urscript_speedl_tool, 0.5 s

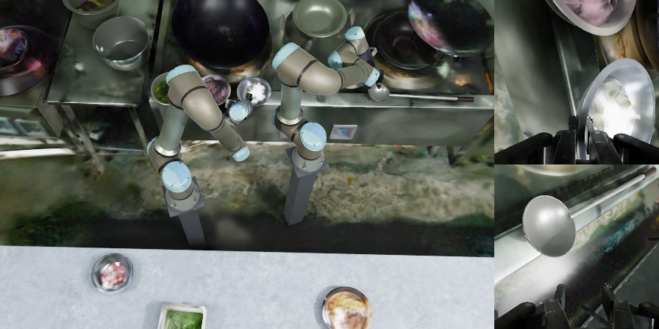R 603 1736 1328, 47 84 -26, 71 -54 -45, 45. L 10 1854 1306, 17 73 66, 23 -68 70, 11. Camera 1920, 0 89 46, 100 0 0

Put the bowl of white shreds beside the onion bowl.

speedl(in_tool([0.000, 0.000, 0.000, 0.00, 0.00, 0.00]), a=5) # right
rq_move(123) # right
speedl(in_tool([0.012, -0.011, 0.047, 0.00, 0.00, 0.00]), a=5) # left
rq_move(255) # left
